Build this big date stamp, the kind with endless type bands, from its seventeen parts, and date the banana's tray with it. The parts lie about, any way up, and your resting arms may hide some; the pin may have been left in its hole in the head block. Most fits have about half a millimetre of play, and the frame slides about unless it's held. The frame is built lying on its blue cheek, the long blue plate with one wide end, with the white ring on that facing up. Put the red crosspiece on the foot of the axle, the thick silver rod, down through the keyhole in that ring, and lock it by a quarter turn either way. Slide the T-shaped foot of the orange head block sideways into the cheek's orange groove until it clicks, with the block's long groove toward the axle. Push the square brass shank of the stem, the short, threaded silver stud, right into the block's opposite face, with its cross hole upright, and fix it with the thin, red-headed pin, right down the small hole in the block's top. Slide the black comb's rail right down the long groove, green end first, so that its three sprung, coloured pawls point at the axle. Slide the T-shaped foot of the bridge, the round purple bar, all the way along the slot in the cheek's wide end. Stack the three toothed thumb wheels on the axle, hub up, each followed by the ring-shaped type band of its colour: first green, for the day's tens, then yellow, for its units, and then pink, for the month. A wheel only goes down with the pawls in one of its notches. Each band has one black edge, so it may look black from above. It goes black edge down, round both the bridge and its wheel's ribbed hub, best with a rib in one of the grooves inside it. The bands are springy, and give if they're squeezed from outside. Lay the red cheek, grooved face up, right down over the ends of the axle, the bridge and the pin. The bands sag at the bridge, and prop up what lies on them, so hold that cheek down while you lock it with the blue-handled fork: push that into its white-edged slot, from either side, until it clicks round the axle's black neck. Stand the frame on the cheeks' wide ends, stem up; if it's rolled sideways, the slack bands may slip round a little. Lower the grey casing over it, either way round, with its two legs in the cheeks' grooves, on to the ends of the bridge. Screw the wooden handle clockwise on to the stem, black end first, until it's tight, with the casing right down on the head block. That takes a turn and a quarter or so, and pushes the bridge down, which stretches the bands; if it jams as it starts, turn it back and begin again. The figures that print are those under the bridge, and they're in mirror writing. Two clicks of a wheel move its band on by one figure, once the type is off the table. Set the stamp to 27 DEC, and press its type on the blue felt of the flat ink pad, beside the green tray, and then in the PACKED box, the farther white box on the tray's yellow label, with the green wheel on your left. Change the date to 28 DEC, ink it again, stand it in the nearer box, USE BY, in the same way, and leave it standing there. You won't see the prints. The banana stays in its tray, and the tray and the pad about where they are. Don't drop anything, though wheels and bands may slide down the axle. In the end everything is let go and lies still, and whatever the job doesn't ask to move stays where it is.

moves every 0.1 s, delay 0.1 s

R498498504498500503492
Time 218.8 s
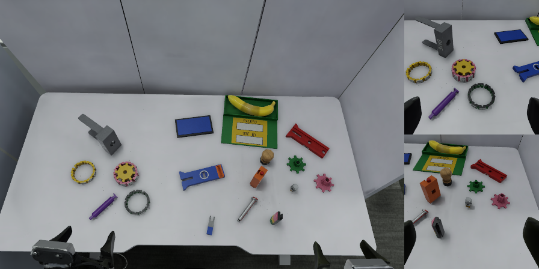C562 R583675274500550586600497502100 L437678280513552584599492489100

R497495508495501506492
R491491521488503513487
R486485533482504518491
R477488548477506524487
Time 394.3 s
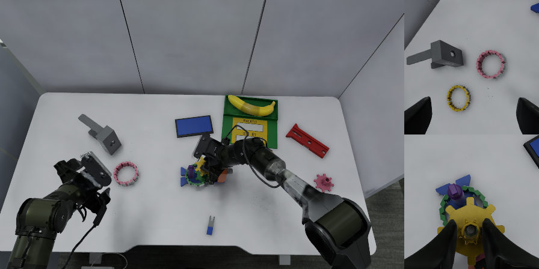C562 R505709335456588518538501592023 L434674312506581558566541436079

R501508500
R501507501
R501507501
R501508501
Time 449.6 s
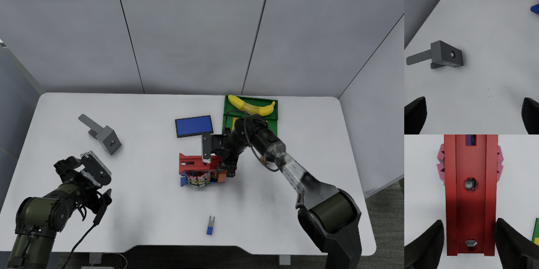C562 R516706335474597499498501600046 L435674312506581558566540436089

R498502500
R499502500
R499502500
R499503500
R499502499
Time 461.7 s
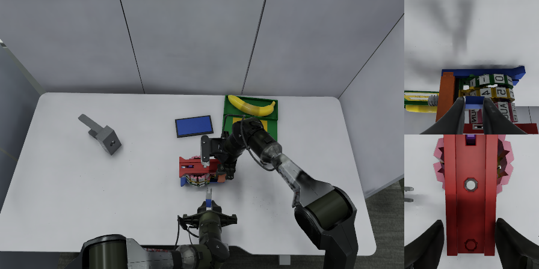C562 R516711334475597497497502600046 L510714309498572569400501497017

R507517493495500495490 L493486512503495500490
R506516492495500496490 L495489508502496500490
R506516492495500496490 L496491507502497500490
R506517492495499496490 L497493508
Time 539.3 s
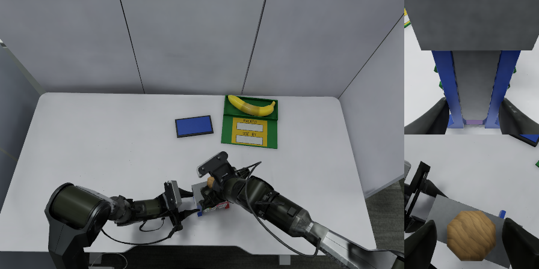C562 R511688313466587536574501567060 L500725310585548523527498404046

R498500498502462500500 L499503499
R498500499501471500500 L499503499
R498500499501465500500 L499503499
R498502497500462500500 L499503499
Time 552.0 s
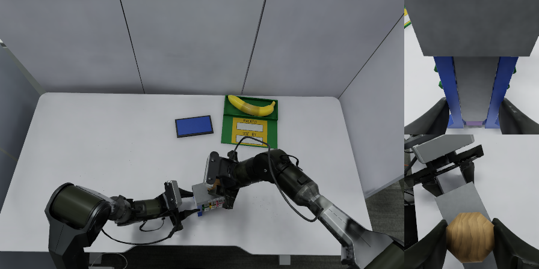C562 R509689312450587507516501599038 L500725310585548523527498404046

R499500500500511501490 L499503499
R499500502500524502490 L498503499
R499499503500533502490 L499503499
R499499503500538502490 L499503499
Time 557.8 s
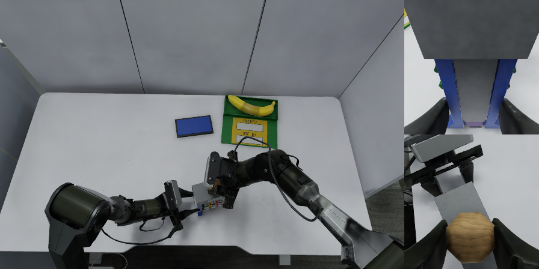C562 R509690312450586508516500599038 L500725310585547523527498404046

R499500501499522501490 L499504499
R499500502499526501490 L498503499
R500500502498527502490 L498504499
R500500502498529503490 L498504499
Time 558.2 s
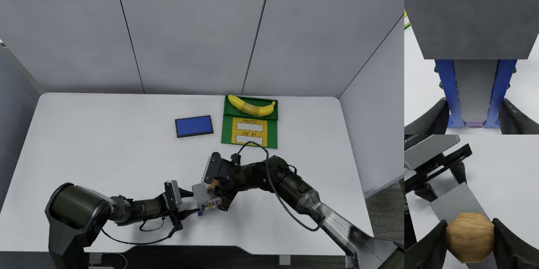C562 R510690312453587517533500594038 L500725310585547523527498404046

R499500502499530503490 L498504499
R499500503499532503490 L498504499
R499500503498533504490 L498504499
R500501505498534505490 L498504499
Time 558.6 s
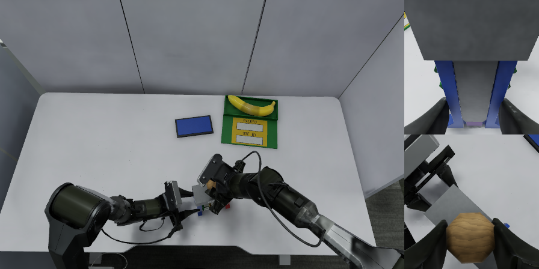C562 R510689312460587529555497583038 L500725310585547523526500403046

R500500500500500500490 L498504499497498501490
R500500500500500500490 L498504499497498501490
L498504499497498501490
L498504499497498501490
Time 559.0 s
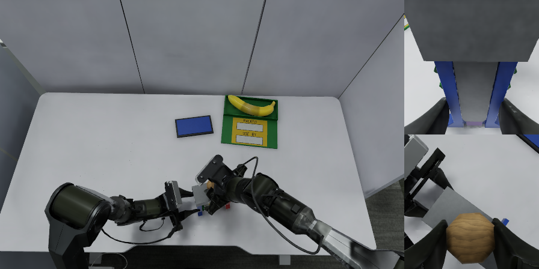C562 R510689312464587534564497577038 L500725310585547523526500403046

L498504499497498501490
L498504499498498501490
R500500500500502500490 L498504499498498501490
R500500500500503500490 L498504499498498501490
R500500500500508500490 L498504499
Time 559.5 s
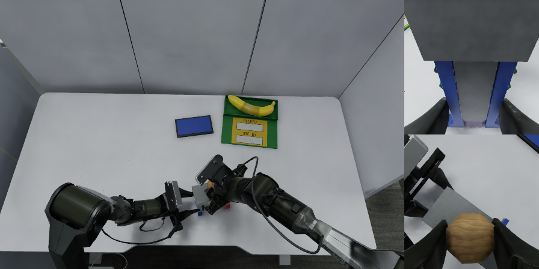C562 R510689312464587534564497577038 L500725310585547523526500403046

R500500500500512500490 L498504499497499501490
R500500501499515501490 L498504499497498501490
R500500500500500500490 L498504500497498501490
R500500500500500500490 L497504500496497501490
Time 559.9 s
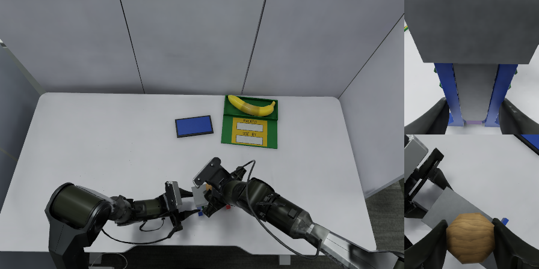C562 R510689311467587537566493575038 L500725309585547522525501403046

L497504500496497501490
L497504500497498501490
L497504500497498501490
R501500501500501500525 L497504500497498501490
R501500501500501500525 L497504500497498501490
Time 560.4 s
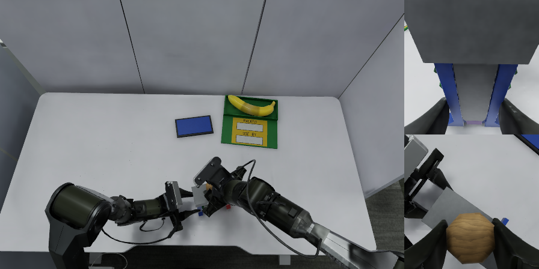C562 R510689311467587536566494575039 L500725309585547523525501403046

R501500501500501500522 L497504500497498501490
R500500500 L498504499
L498503499
L498503499
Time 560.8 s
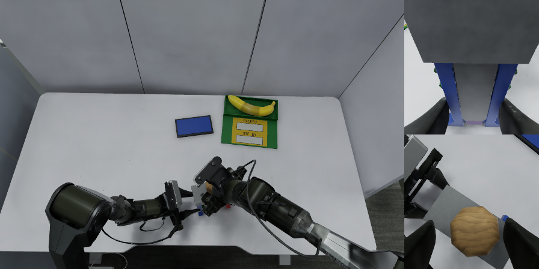C562 R510689311467587537567494574062 L500725310585547523527498404046

L498503499
L498503499
L498503499
R501496498 L498503499
R503491496 L498503499
R510482492501500501500 L498503499
R515474489503500504500 L498503499
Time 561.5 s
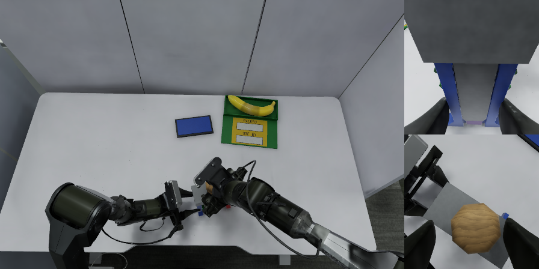C562 R511689310468588536567494574062 L500725310585547523527498404046

R519472489508501509500 L498503499
R521476490511501513500 L498503499
R520479492517501521500 L498503499
R517477496523500528500 L498503499
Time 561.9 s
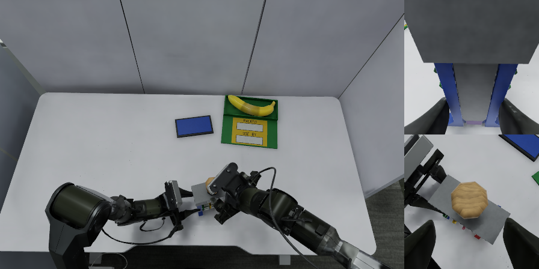C562 R517681306461581543567493574062 L500725310585547523527498404046

R512476497525499532500 L498503499
R508474497525499533500 L498503499
R503479496523498531500 L498503499
R501484495521497529500 L498503499
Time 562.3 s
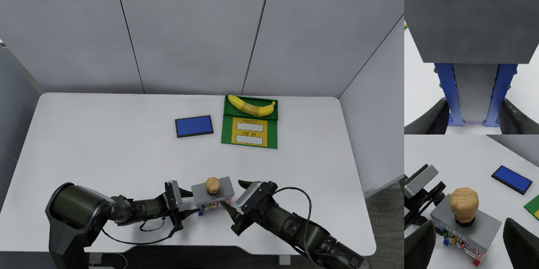C562 R521676304439552560568496573062 L500725310585547523527498404046

R498494497516498523500 L498503499
R498501500511499518500 L498503499
R494511506504499511500 L498503499
R491520508500499506500 L498503499
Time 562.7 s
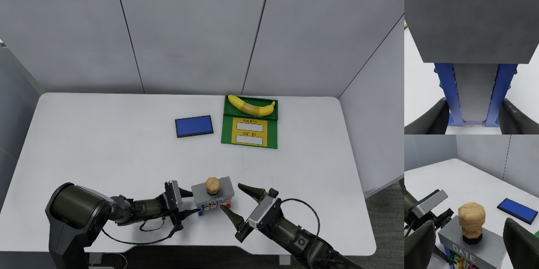C562 R520676303428527564566499575062 L500725310585547523527498404046

R491519508498499503500 L498503499
R493514507 L498503499
R497506505 L498503499
R499501504 L498503499
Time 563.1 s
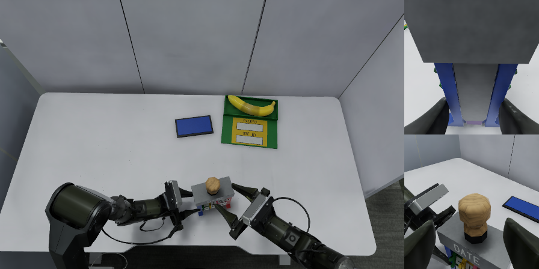C562 R517682305426527562565502576062 L500725310585547523527498404046

R501499503 L498503499
R502499502 L498503499
R502499502 L498503499
R502499502 L498503499
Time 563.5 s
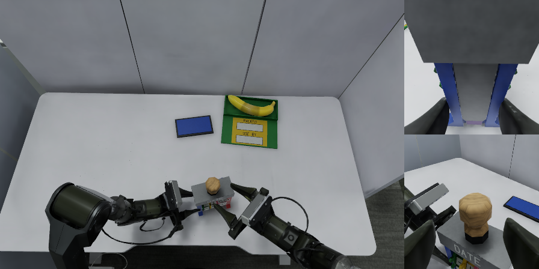C562 R516683305426526562565502576062 L500725310585547523527498404046

R502499502 L498503499
R501500502 L498503499
L498503499
L498503499
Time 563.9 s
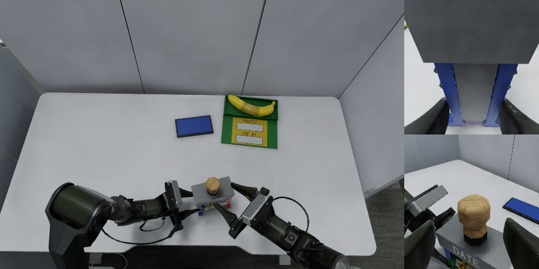C562 R517682305426525563565502576062 L500725310585547523527498404046

L498503499
L498503499
R498501502500500499500 L498503499
R496501504 L498503499
R489503511501499497500 L498503499
R482502517502498497500 L498503499
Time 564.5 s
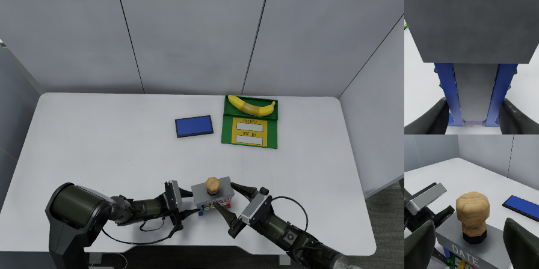C562 R516684306427527563566503575062 L500725310585547523527498404046

R480501518503498497500 L498503499
R480501516503497497500 L498503499
R484500511503497498500 L498503499
R487499508502498499500 L498503499
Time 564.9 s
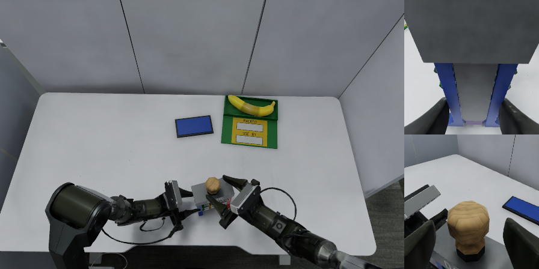C562 R511686312427529562565501576062 L500725310585547523527498404046

R492497505 L498503499
R494496502 L498503499
R496496501502499500460 L498503499
R497496500502499500460 L498503499
